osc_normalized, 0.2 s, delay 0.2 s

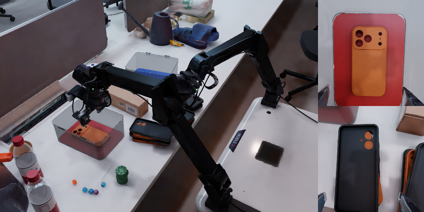R 300 129 114, 48 18 -86, 21 -97 -9, 88. L 529 286 114, 35 2 -94, 6 -100 0, 87. Camera -120 866 853, 40 -66 -63, -85 -52 0

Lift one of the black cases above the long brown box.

[-0.017, 0.039, -0.047, -0.035, -0.027, 0.005, -1.00, 0.006, -0.001, 0.092, 0.001, -0.013, -0.001, -0.99]
